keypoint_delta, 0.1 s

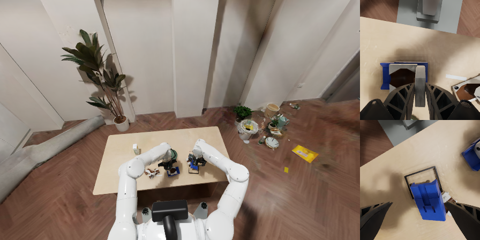R 138 1131 574, 0 100 0, -92 0 38, 79. L -97 1167 539, 4 99 -11, -96 1 -28, 13. Camera 1257, 0 73 68, 100 0 0

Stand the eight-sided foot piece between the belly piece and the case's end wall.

R500500500500500500500500500 L501507501513500504487500496
